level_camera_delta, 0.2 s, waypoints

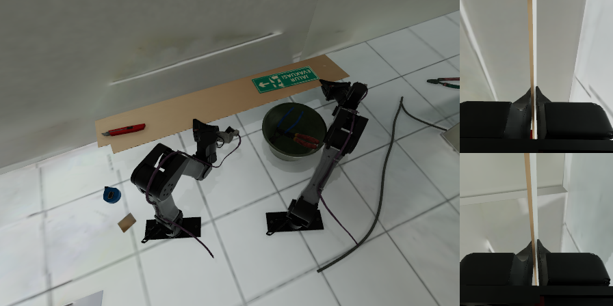R 417 836 802, -24 12 96, -2 99 -13, 3. L -148 800 559, -13 12 98, -1 99 -13, 3. Camera 945, -1 89 46, 100 2 0

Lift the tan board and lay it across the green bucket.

R503458499505500500497 L504453503509498499497
